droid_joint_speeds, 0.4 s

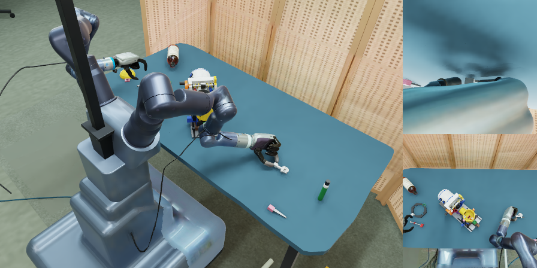R joints 66 -110 -7 -63 14 78 -100, 428 -370 18, -10 -72 -69, 99 1 -15, 25, tips -10 92 118, -27 114 147, -30 77 98, -43 78 81, -58 81 72. L joints -40 -81 40 -93 50 108 -7, 343 370 128, 37 -46 -81, 93 13 35, 55, tips -2 84 128, 14 127 150, 17 78 90, 32 83 76, 51 85 69. Camera -399 -758 994, 52 50 -69, 70 -71 1

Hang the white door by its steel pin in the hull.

[-0.03, -0.01, -0.02, 0.04, -0.02, -0.02, 0.02, 0.69, 0.000, 0.000, 0.000, 0.000, 0.000, 0.000, 0.000, 0.000, 0.000, 0.000, 0.000, 0.000, 0.000, 0.000, 0.000, 0.00, 0.00, 0.00, 0.00, 0.00, 0.00, 0.00, 0.37, 0.000, 0.000, 0.000, 0.000, 0.000, 0.000, 0.000, 0.000, 0.000, 0.000, 0.000, 0.000, 0.000, 0.000, 0.000]
